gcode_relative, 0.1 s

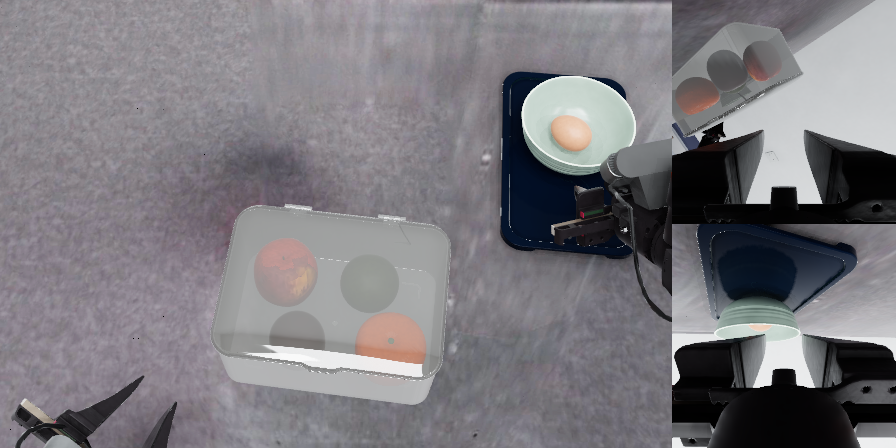R 482 -276 97, 77 24 -59, -28 96 4, 35. L 224 174 142, 88 -43 -20, 47 74 48, 37. Camera 0 -2 858, 50 1 -87, 2 -100 -1

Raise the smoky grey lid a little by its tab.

T1 G91 G1 X-11.5 Y10.7 Z2.0 A-2.3 B-4.7 C4.3 S35.6
T2 G91 G1 X0.7 Y-12.5 Z-2.3 A4.4 B-2.1 C-3.0 S36.2
